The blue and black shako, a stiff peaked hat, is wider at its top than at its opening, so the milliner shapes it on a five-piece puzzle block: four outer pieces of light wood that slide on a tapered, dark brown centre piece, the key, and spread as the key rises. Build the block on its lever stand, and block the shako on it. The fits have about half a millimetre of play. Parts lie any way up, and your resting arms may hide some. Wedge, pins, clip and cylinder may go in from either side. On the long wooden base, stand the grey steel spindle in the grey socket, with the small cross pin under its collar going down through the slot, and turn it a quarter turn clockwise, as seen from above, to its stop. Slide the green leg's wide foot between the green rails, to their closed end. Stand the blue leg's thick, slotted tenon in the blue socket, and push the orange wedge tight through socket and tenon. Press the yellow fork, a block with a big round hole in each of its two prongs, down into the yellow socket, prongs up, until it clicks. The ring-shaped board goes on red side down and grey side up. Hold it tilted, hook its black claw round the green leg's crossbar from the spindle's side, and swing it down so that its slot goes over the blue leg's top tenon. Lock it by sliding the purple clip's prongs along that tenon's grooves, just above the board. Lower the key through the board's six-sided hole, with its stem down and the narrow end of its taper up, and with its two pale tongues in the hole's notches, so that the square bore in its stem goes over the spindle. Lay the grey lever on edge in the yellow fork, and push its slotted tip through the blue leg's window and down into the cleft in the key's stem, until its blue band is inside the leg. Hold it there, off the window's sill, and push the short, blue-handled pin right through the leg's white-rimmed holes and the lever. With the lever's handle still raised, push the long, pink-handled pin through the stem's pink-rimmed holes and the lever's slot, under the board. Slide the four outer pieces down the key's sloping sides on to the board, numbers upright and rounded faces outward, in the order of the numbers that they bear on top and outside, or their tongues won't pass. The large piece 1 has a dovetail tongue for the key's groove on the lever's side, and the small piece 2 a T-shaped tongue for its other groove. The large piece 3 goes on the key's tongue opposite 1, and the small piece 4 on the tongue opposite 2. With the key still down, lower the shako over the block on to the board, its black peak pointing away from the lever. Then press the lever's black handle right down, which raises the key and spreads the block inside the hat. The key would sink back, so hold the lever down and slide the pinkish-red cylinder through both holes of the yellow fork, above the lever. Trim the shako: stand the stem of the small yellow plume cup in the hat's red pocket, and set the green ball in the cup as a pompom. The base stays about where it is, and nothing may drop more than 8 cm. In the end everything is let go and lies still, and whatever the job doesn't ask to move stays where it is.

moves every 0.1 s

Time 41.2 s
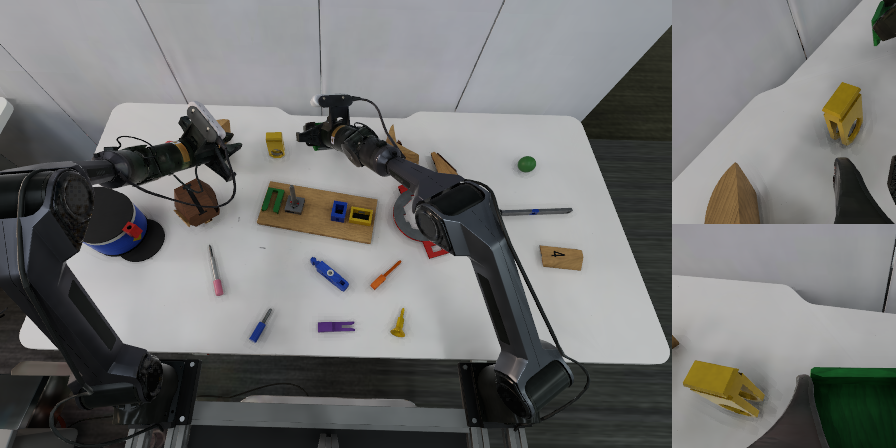C564 R490666396458559569591525534060 L444652374549552570566531431023

R493424494491513516490 L463486501503487508500
R491421489490514517490 L464489500502487507500
R493431494496510514490 L476495499501491505500
R493436490496510513490 L483499498500493503500
